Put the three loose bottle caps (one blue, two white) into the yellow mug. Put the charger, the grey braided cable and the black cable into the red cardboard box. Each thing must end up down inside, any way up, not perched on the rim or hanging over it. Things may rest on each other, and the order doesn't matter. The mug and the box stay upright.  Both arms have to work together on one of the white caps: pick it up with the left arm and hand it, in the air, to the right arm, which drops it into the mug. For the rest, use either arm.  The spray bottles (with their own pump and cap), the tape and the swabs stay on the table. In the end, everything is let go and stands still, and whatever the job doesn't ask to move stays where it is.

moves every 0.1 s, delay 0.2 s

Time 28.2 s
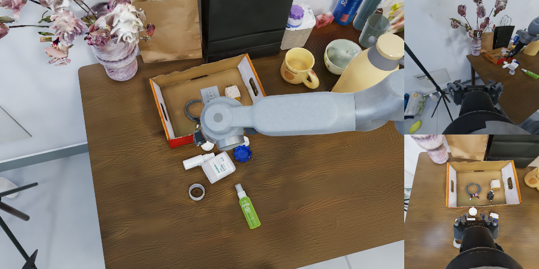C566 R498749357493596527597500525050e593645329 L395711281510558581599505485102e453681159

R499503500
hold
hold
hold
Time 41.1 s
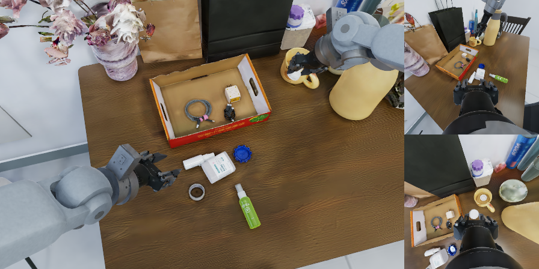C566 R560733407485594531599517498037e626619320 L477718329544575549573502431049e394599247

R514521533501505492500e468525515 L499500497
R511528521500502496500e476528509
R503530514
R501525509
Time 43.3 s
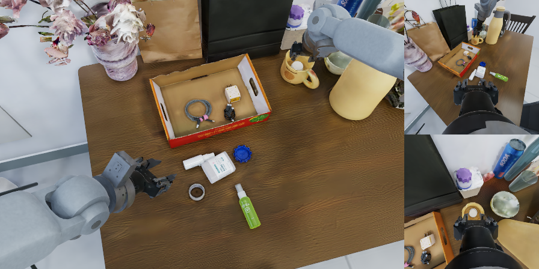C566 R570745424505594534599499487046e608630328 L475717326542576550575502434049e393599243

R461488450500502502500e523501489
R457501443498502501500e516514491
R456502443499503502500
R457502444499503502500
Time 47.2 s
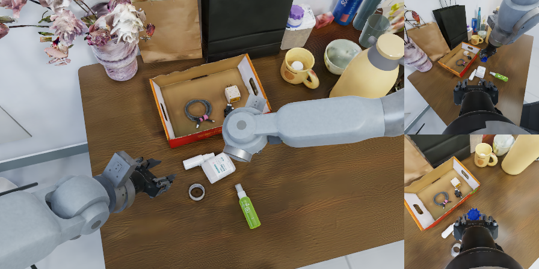C566 R524745354512595529592500460052e604643327 L475717326542576550575502434049e393599243

R501498501
R501498501
R501498501
R501498501
R501498501
R501498501
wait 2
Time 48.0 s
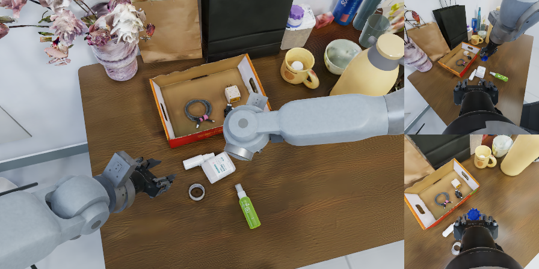C566 R524743354512595529592501460052e605641327 L475717326542576550575502434049e393599243

hold
R507493510500499500500
R514487520500497500500
R525483538501496500500
R533483548501495500500
R539488555502496499500
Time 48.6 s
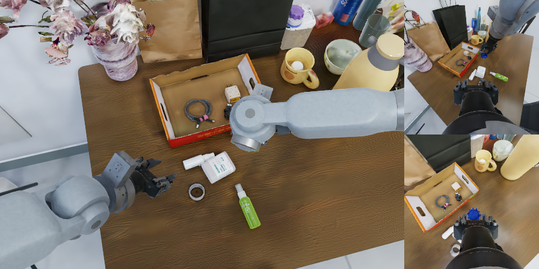C566 R528739359511595529593500464052e609639326 L475717326542576550575502434049e393599243

R540494555502496499500
R541498554501495500500e519502490
R543500555501495499500e516506490
R542501554501496500500
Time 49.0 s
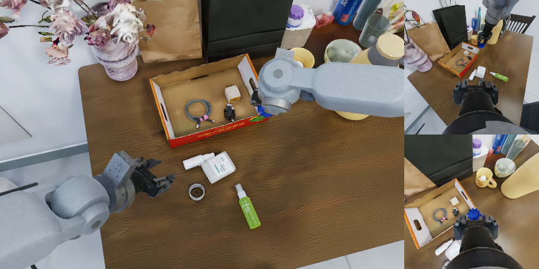C566 R541735380508595531596501473052e618634324 L475717326542576550575502434049e393599243

R540501553501496500500
R543500554501496499500
R542499554501496499500
R536504547501497499500e490504505
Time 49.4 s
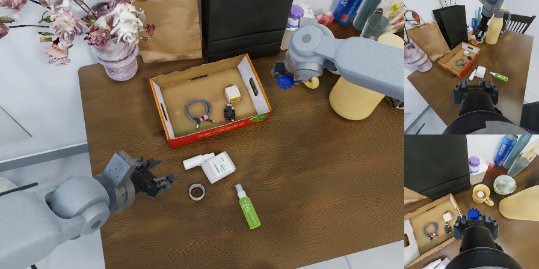C566 R556735403505594533598501482052e621634322 L475717326542576550575502434049e393599243

R530508541501497499500e486506507
R517520527
R511528518
R504529508
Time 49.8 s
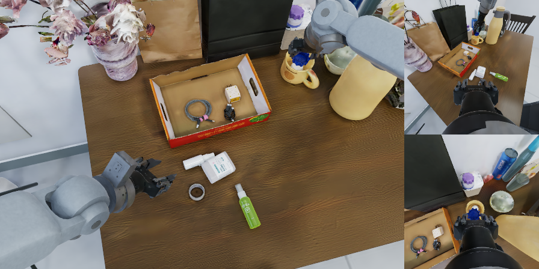C566 R568736421503594535599501488052e617635324 L475717326542576550575502434049e393599243

R503524505
R502519505
R502517504e486501506
R501511501499500499514e490496505
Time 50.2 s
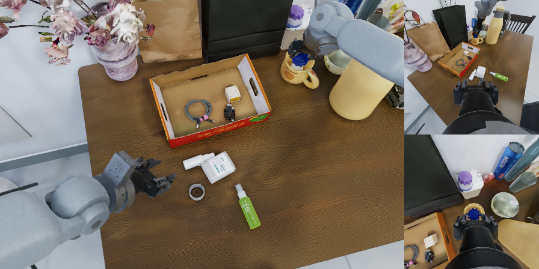C566 R569746426503594535599501488052e611639326 L475717326542576550575502434049e393599243

R503503501500500499505
hold
hold
hold
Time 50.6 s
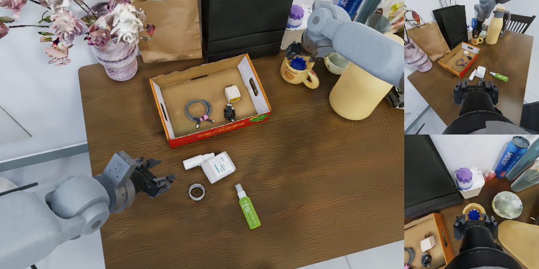C566 R569749427503594534599501488058e608639327 L475717326542576550575502434049e393599243

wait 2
R500489496
R499478492
R497464489500499500528
R494457486500499500529
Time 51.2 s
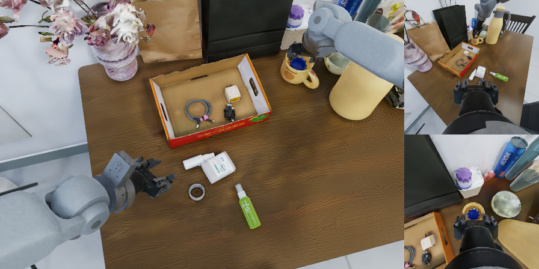C566 R570747425504594534599500487057e610637326 L475717326542576550575502434049e393599243

R494459487501499501519
R494465489501499501505
R496476492
R496483495e504485499
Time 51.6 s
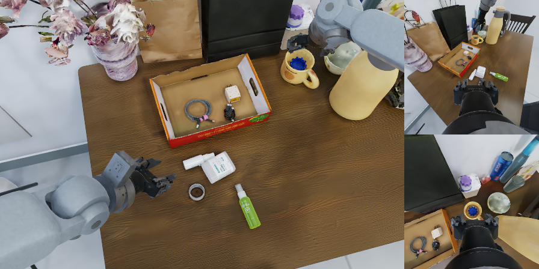C566 R569731420504594534599500488084e619630324 L475717326542576550575502434049e393599243

R498492497e501489500
R501497500
hold
hold
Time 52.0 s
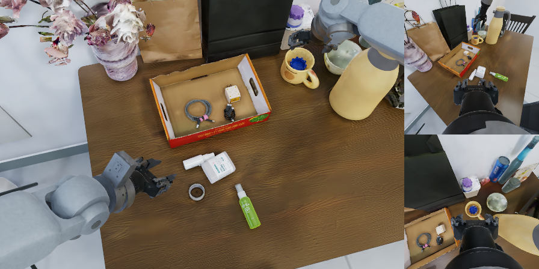C566 R568726418503594535599501488085e621625323 L475717326542576550575502434049e393599243

hold
hold
hold
hold
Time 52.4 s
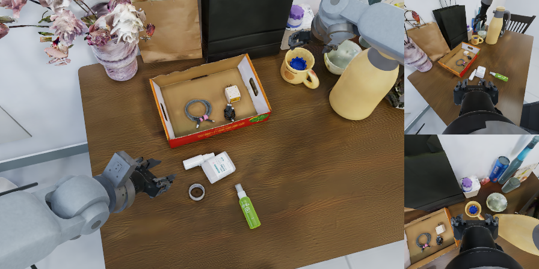C566 R568726418503594535599501488085e621625323 L475717326542576550575502434049e393599243

hold
hold
hold
hold
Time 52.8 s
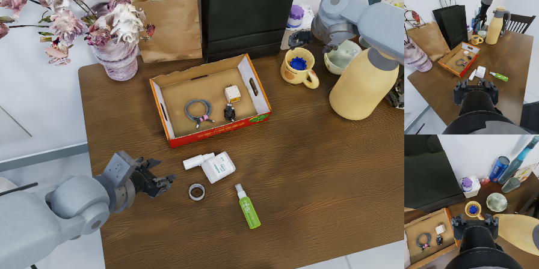C566 R568726418503594535599501488085e621625323 L475717326542576550575502434049e393599243

hold
hold
hold
hold
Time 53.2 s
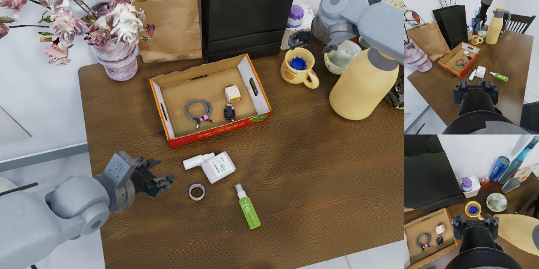C566 R568726418503594535599501488085e621625323 L475717326542576550575502434049e393599243

done
